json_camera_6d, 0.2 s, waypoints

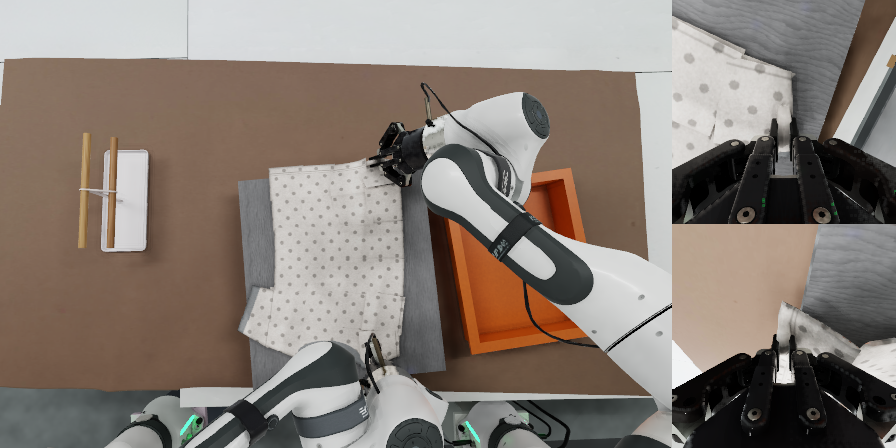R 87 -135 794, -56 4 83, 15 99 5, 12. L 85 287 757, -2 8 100, 31 95 -8, 12. Camera 884, 1 -9 -100
{"right": {"position": [0.087, -0.135, 0.794], "rotation": [0.813, -0.150, 0.562, 0.148, 0.988, 0.049], "gripper": 0.012}, "left": {"position": [0.085, 0.287, 0.757], "rotation": [0.950, -0.310, 0.041, 0.312, 0.947, -0.075], "gripper": 0.012}}

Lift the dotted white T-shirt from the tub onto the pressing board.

{"right": {"position": [0.087, -0.136, 0.794], "rotation": [0.813, -0.150, 0.562, 0.148, 0.988, 0.049], "gripper": 0.000}, "left": {"position": [0.087, 0.288, 0.753], "rotation": [0.954, -0.299, 0.034, 0.300, 0.951, -0.079], "gripper": 0.000}}
